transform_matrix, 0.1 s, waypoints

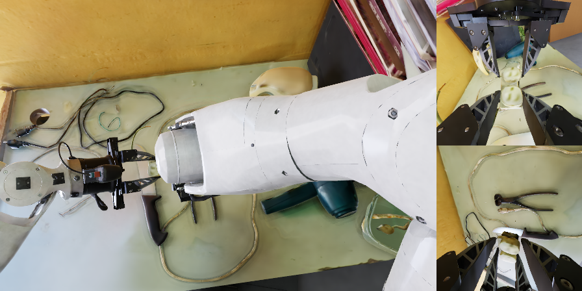R 328 100 180, 25 28 -93, -92 -22 -32, 49. L 324 141 164, 35 -80 -49, -92 -20 -33, 33. Camera 112 -20 799, 40 4 -91, 9 -100 0
right matrix: 0.296 -0.922 0.251 0.328 -0.934 -0.224 0.279 0.100 -0.201 -0.317 -0.927 0.180; gripper: 0.049
left matrix: -0.167 -0.923 0.347 0.324 -0.570 -0.197 -0.798 0.141 0.805 -0.331 -0.493 0.164; gripper: 0.033

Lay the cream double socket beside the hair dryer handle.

right matrix: 0.295 -0.922 0.250 0.328 -0.934 -0.223 0.280 0.101 -0.202 -0.316 -0.927 0.175; gripper: 0.046
left matrix: -0.167 -0.923 0.347 0.324 -0.571 -0.196 -0.797 0.141 0.804 -0.331 -0.494 0.164; gripper: 0.000
